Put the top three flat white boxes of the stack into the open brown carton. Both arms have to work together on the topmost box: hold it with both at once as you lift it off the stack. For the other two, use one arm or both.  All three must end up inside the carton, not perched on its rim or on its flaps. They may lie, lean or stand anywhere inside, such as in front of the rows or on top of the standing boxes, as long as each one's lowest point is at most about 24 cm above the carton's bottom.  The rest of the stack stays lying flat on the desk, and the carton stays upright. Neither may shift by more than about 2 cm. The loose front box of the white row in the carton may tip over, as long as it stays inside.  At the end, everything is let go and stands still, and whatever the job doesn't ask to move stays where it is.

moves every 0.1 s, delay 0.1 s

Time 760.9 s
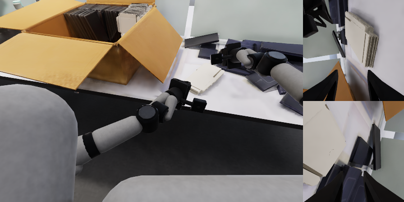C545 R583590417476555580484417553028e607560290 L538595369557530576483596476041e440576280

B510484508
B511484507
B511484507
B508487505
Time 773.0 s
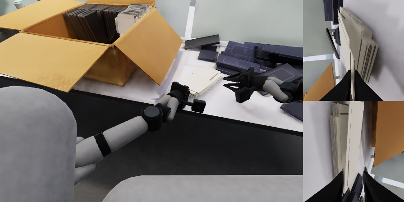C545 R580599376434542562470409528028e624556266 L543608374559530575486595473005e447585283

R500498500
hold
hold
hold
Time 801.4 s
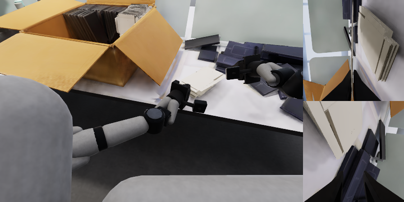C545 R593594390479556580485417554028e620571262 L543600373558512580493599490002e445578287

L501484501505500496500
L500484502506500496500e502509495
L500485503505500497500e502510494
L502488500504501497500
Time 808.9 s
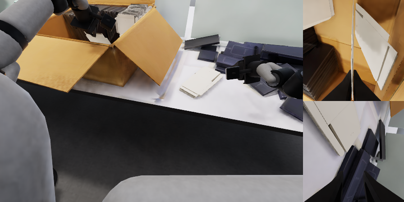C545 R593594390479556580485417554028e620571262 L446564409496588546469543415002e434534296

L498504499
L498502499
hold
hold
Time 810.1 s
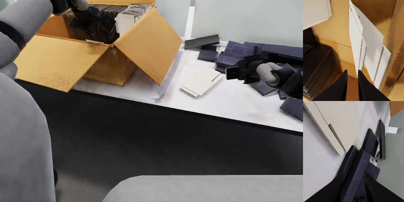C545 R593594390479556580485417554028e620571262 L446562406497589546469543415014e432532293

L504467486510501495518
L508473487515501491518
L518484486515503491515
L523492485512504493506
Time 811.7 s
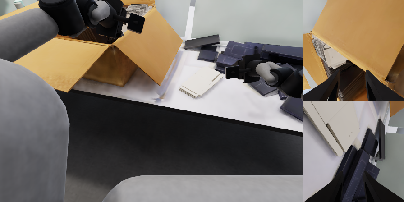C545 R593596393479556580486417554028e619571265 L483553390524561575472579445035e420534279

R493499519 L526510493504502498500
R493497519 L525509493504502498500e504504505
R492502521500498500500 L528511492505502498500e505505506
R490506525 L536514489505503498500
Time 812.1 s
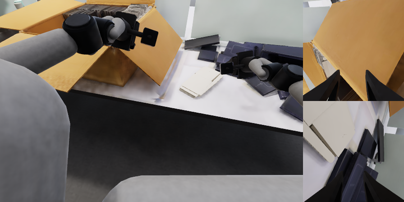C545 R591596400479556580485417554028e615572272 L491560387527558577472581448035e422538281

R492502518 L526503494505502498500
R491499519 L525506494505501498500
R490502521501498500500 L528513492505501498500
R490505525 L537517488504503497500
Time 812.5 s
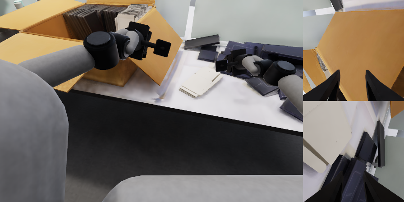C545 R589599409478556580485417554028e609572281 L503566384529553580472584454035e425542284

R490501518 L526508492504502497500e508505508
R492502513 L525506493504502498500e509503509
R493506511 L527507494505502498500
R494512512500498500500 L532510493506502498500
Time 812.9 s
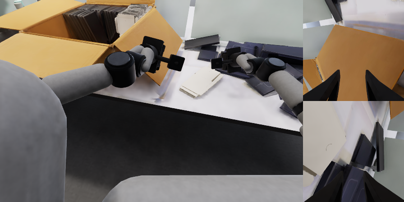C545 R587600416478556580485417553028e604571287 L514572380533549581472587459035e428548287

R493509508 L524508494504501498500
R495509504 L522513495504502497500
R496511502 L523516496505502496500
R497518500 L528524493504503496500e515519507
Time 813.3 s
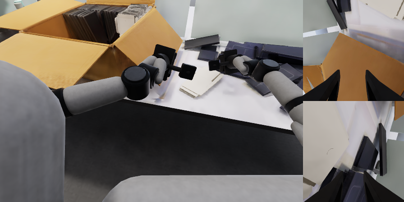C545 R586604418477555580484417553028e601571290 L523578377537543583474590465035e433553290

R497515499 L520517494502503497500e511511505
R497507500 L516514499503504496500
R497502500 L518519500504506495500
R498501499 L522530497503507494500
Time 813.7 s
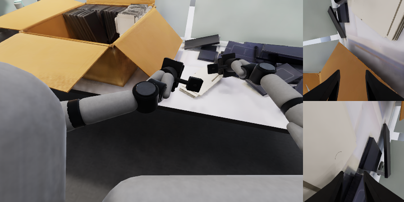C545 R586608418477556580484417553028e600572291 L530586375542540581476592468035e436559291

R498501499 L515521497502505495500
L516519497502506495500
L517520498503507495500
L516523498502506495500
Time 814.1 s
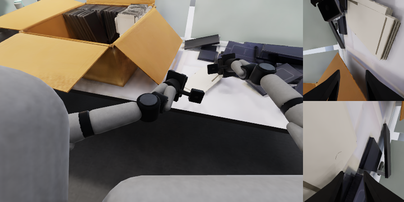C545 R586608418476556580484417553028e600572291 L538598374553534578479594473036e440567290

L513518500502504496500
L509505502502502497500
L507503502
L506503503
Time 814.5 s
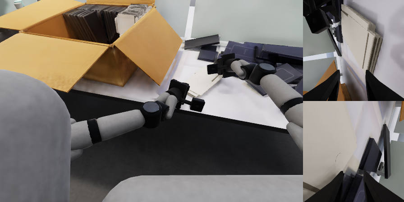C545 R586608418476556580484417553028e600572291 L541604373557532576481595474036e443572289

L506506503
L506505503
L506503502
L505502502
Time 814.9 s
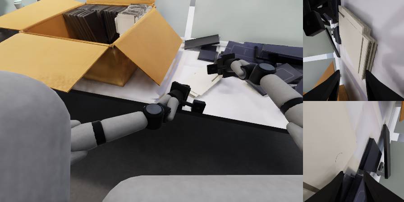C545 R586608418476556580484417553028e600572291 L542608374557532576481595474036e445574290

L505502502
L505503502
L504500502
L502498501
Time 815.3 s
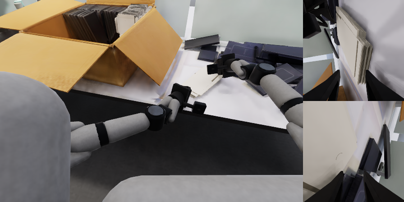C545 R586608418476556580484417553028e600572291 L544610374557532576481595474036e447575290

L501496501
L501496502
L501496502
L501496502
L501497501
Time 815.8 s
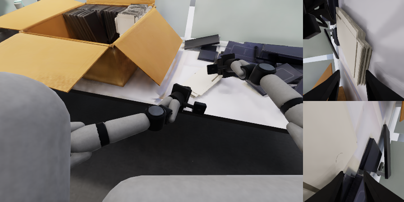C545 R586608418476556580484417553028e600572291 L544610374557531576482595475036e447576290

L501498501
hold
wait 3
R500502500 L502500502
R499505500 L504501504
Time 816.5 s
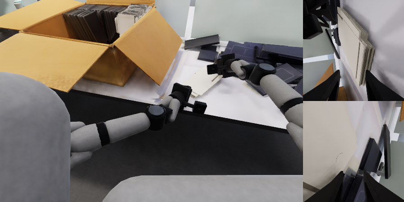C545 R586608418476555580484417553028e600572291 L544610375557531576482595475036e447576290

R499506500 L505500505
R498508500 L503500502
R498508501
R498507501
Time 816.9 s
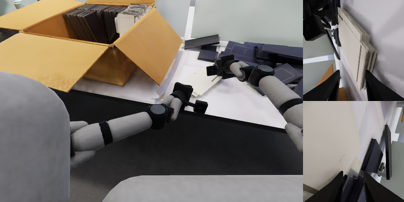C545 R585610418476555580484416552028e599572291 L545610376557531576482595475036e449576291

R499506500
R500505499
R500505498
R500505498
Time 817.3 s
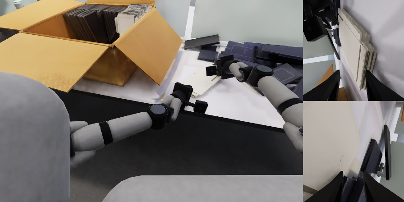C545 R585611419476554580484416552028e598572292 L545610376557531576482595475036e449576291

R500505498
R500504499
R500504499
R500504499
R500503499
R500503499
R500503499 L500500501
R500503499 L500501501
R500503499
R500503498
R500503499
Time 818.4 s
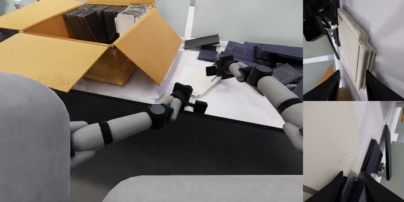C545 R585611419476554580484416552028e598572292 L545610376557531576482595475036e449576291

R500503499
R500503499
R500503498
R500503499
R500503499
R500503498
R500502498
R499502497
R498503496
R497504494
R497504493
R497505491
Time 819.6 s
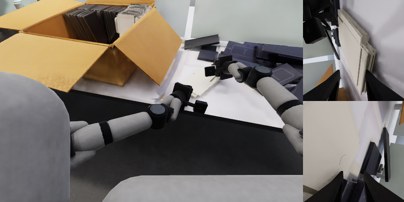C546 R580610415475554580484416551028e597574288 L543610373557531576482595475036e447576287

R496504490
R495504489
R495504489
R495505490
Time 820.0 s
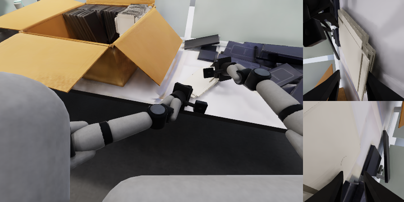C546 R578610411475554581484416551028e599576284 L543610373557531576482595475036e447576287

R496505491
R497504492
R496505492
R496505492
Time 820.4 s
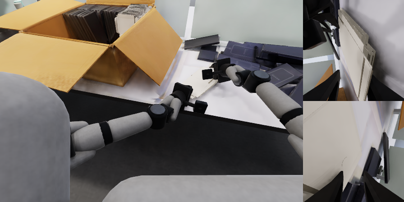C546 R576610409475554581484416551028e600577282 L543610373557531576482595475036e447576287

R496505491
R497505493
R499505496
R500505497
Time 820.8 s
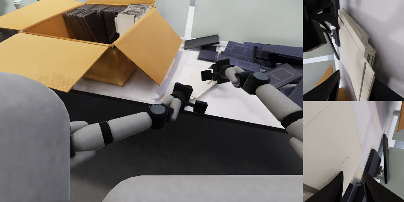C546 R575610407475553581484415551028e601578280 L543610373557531576482595475036e447576287

R500505497
R500504498
R500505497
R500504498
R501504498
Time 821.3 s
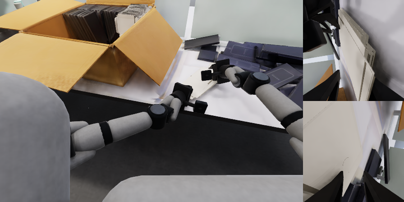C546 R575610407475554581484416551028e601578280 L543610373557531576482595475036e446576287

R500504498 L497499497
R501504498 L494499494
R500504498 L493500492
R500504498 L493501493
R501489498 L494501495500499500495
R501474498 L495501496500499500495
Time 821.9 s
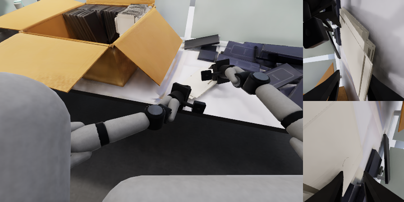C546 R575610407475555580484417553028e602577279 L540609371557530577482595476035e444576286

R511470490 L497501497500500500490
R520467484503501499500 L498502497500500500490
R529472478503502499500 L498502497500500500491
R523482485 L498502497
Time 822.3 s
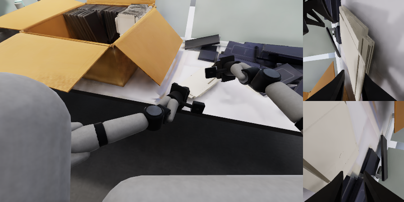C545 R581602402474556579484417554028e610575276 L542609375557530577482595476020e446575289

R521482485 L498502496499500500490
R522476481 L499502496499500500495
R526471478 L498501498
R521478486 L498501498
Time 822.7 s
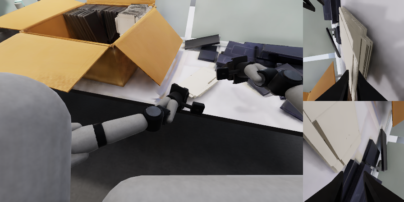C545 R587598395474556579484417554028e616573269 L542609374557530576482595476012e445575289

R509489494 L498501499500499500494
R502492501 L499502499500499500495
R500489503 L499502499500500500495
R501487504 L499501499500500501495
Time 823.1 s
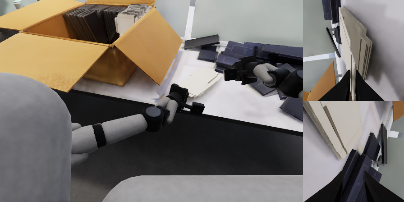C545 R591597391476557578483418555028e620570265 L542609373557529577482596476006e445575289

R501487504 L499502499499500501495
R501487504 L499503499
R500490504 L499503500
R501492503 L499503499
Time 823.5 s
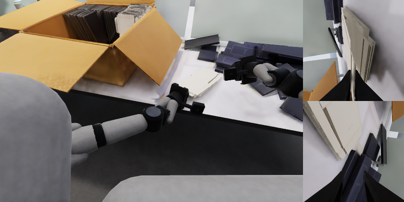C545 R591596391475557579484418554028e620570265 L542608374557528577483596478005e445575289

R501494502 L500490499504500497505
R501497501 L500479499509500493500
R500498501 L499483500507500494500
R500498501 L499482501507499495500
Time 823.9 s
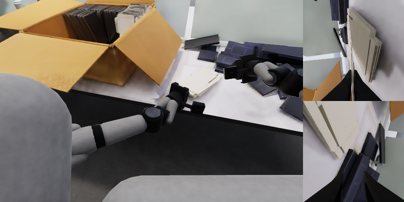C545 R591595392476556579484417554028e620570265 L542606373559523578486597482003e445575288

L500477502509500494505
L500475502510500493500
L498482503507499495500
L500483502506500496500
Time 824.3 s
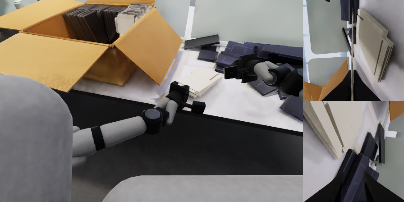C545 R591595392476556579483417553028e620570265 L542601372559514579492599489002e444576287

L500482502506500496500
L500480503507500495500e502511493
L500481503507500495500e502513492
L501487500505500496500
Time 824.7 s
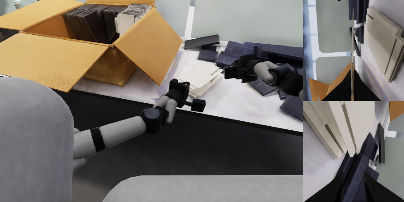C545 R591595392476556579483417553028e620570265 L541596373559506580496600495002e444578286

L502486500505500496500
L503482501506501496500
L503485501505501497500
L502488501504500497500e503507497
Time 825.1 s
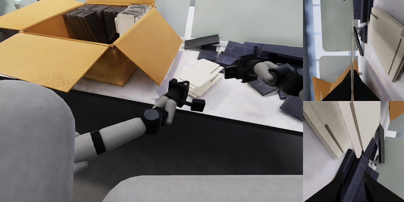C545 R591595392476556579483417553028e620570265 L541596372560504580498600497002e444580285

L501488502503500498500e503506497
L503491501502500498500
L502491501
L501492502
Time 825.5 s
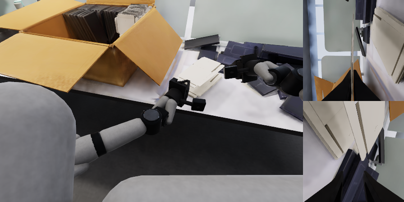C545 R591595392476556579483417553028e620570265 L541594372560502580499600499002e445581284

L500493502
L501495501
L501497500
hold
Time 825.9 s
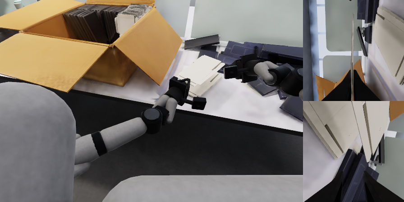C545 R591595392476556579483417553028e620570265 L541593373559500580500600500002e445581284

hold
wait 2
L489479507500499500500
L478459514500497500500
L469448519501496501500
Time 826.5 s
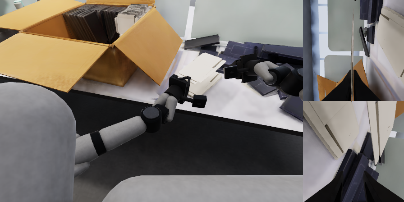C546 R588595389475556579483417553028e618570262 L536585371559499581502600500002e440579280

L467449520501496501500
L467454519499496501500
L467454518499495502500
L461460516499494502500
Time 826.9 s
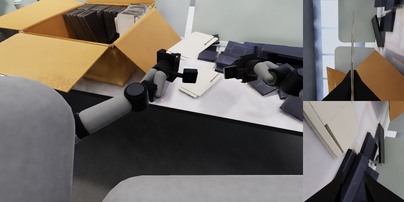C546 R588595389475556579483417553028e618570262 L524565378555498584502600501002e432569281

L454466516499494502500
L454480514498494502500
L461487510499495502500
L466490507498496501500
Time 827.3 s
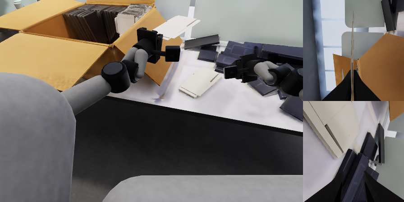C546 R588595389475556579483417553028e618570262 L509554383548499588501600501002e426562279

L475493506499497501500
L474493506499496501500
L471491507499496501500
L463488509499495501500
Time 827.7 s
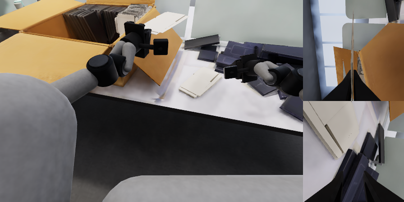C545 R591595392476556579483417553028e620570265 L502550389545500589500600499002e424557280

L473493506499497501500
L474494506498497501500e492479494
L469492507498496501500e491477493
L460486510500494502500
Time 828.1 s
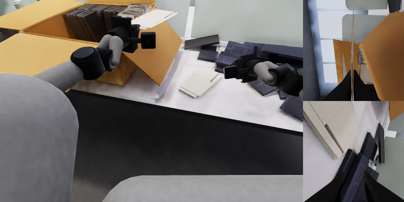C546 R588595389475556579483417553028e618570262 L487547388540504591500600496002e418550273

L471488507501496501500
L471494506498496501500
L466496507495496502500
L456493509495494503500
